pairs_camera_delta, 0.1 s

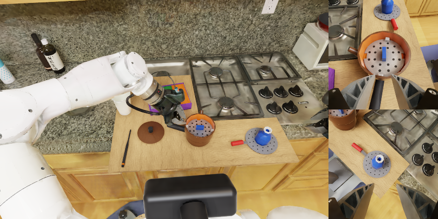R 447 44 594, -17 25 95, 68 -67 30, 38. L 71 39 747, 62 54 57, -5 75 -66, 27. Camera 722, -3 -65 -76

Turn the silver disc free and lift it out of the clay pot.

R: position x=+0 y=+0 z=+0 grip=+1 | L: position x=+7 y=-1 z=-6 rotation rx=+0.3 ry=-1.9 rz=+0.9 grip=-1
